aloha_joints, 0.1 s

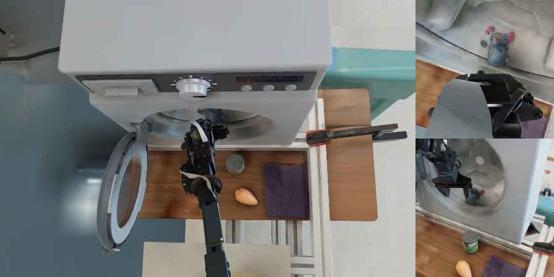R joints 14 7 28 -1 31 -6, 339 85 165, 39 6 -92, 34 -94 8, 47. Camera 168 -4 927, 21 11 -97, 4 -99 -10
[0.241, 0.127, 0.488, -0.013, 0.538, -0.113, 0.99]

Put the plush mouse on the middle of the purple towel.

[0.204, 0.208, 0.401, 0.010, 0.577, -0.116, 1.00]
